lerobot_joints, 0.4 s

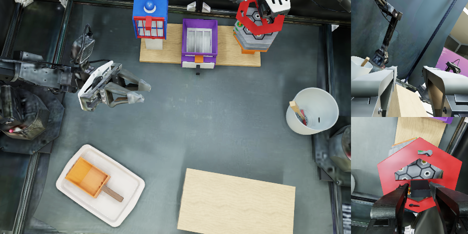R joints -45 15 -17 0 90 -62, 312 -163 209, 1 1 -100, 95 31 2, 28. L joints 19 -19 68 28 -69 -51, 20 112 280, -13 -96 27, -81 25 53, 33. Camera -225 24 916, 29 2 -96, 10 -99 1
{"right_j1.pos": -44.8, "right_j2.pos": 14.8, "right_j3.pos": -16.6, "right_j4.pos": -0.3, "right_j5.pos": 89.8, "right_j6.pos": -62.3, "right_grip.pos": 43, "left_j1.pos": 19.5, "left_j2.pos": -19.4, "left_j3.pos": 68.1, "left_j4.pos": 27.8, "left_j5.pos": -69.1, "left_j6.pos": -50.9, "left_grip.pos": 51}

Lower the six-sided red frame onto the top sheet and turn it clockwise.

{"right_j1.pos": -45.0, "right_j2.pos": 14.4, "right_j3.pos": -13.3, "right_j4.pos": -0.1, "right_j5.pos": 87.6, "right_j6.pos": -63.1, "right_grip.pos": 26, "left_j1.pos": 19.5, "left_j2.pos": -19.4, "left_j3.pos": 68.1, "left_j4.pos": 27.8, "left_j5.pos": -69.1, "left_j6.pos": -50.9, "left_grip.pos": 52}
